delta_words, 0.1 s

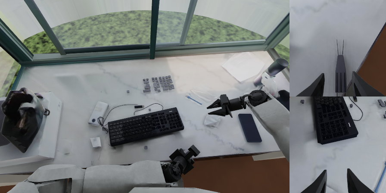R 347 695 308, -79 61 0, -1 0 100, 28. L 220 792 104, 55 69 46, 64 1 -77, 39. Base. Head 0 61. Camera 826, 0 87 49, 100 0 0

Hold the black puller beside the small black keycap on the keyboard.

R close 1 L down 6 near 3 tipaway 0 open 1 B500500500
